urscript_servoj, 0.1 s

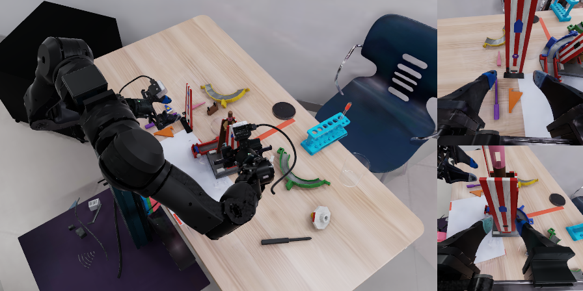R joints 42 42 -72 68 34 41 5, 320 -52 147, 22 82 -52, 96 -27 -1, 43. L joints 29 -20 3 96 -16 -1 5, 263 190 103, 86 -10 -50, -12 -99 -1, 69. Camera -98 -572 1094, 33 47 -82, 83 -56 1
servoj([0.7412, 0.7277, -1.2523, 1.1842, 0.6011, 0.7173, 0.0933]) # right
rq_move(139) # right
servoj([0.4983, -0.3441, 0.0441, 1.6703, -0.2784, -0.0146, 0.0905]) # left
rq_move(69) # left

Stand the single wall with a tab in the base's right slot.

servoj([0.7448, 0.7184, -1.2552, 1.1707, 0.5913, 0.7242, 0.1024]) # right
rq_move(255) # right
rq_move(67) # left
